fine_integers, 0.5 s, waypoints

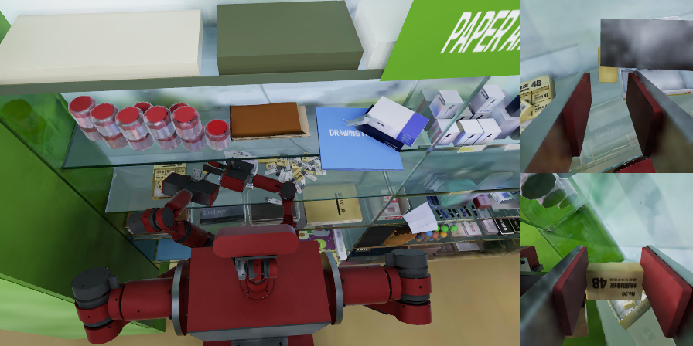R 446 142 151, 35 93 8, 78 -24 -57, 35. L 410 163 145, 79 -22 -57, -32 -94 -7, 25. Camera -160 4 1051, 53 -3 -85, -6 -100 0
44568,14188,15076,-15099,-4658,-10559,3504,40959,16336,14526,26664,-4926,14101,2542

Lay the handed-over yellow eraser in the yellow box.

44572,14189,15084,-15098,-4663,-10569,2948,41913,16062,13738,26692,-4845,14077,2522
